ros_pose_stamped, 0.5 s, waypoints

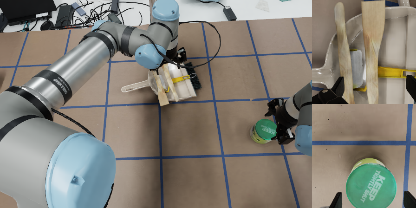R 398 -409 89, 0 0 -100, -100 -1 0, 88. L 653 -42 111, 0 -3 -100, 24 -97 3, 88. Camera 178 -17 824, 41 4 -91, -2 -100 -5
right_pose: {position: {x: 0.3979, y: -0.4095, z: 0.0895}, orientation: {x: 0.710, y: -0.704, z: 0.001, w: 0.000}}
right_gripper: {position: 0.0876}
left_pose: {position: {x: 0.6535, y: -0.0416, z: 0.1106}, orientation: {x: 0.992, y: 0.121, z: -0.004, w: 0.015}}
left_gripper: {position: 0.0876}

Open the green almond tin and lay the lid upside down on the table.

right_pose: {position: {x: 0.3980, y: -0.4096, z: 0.0896}, orientation: {x: 0.708, y: -0.706, z: 0.000, w: 0.000}}
right_gripper: {position: 0.0872}
left_pose: {position: {x: 0.6535, y: -0.0416, z: 0.1146}, orientation: {x: 0.992, y: 0.127, z: 0.001, w: 0.016}}
left_gripper: {position: 0.0873}
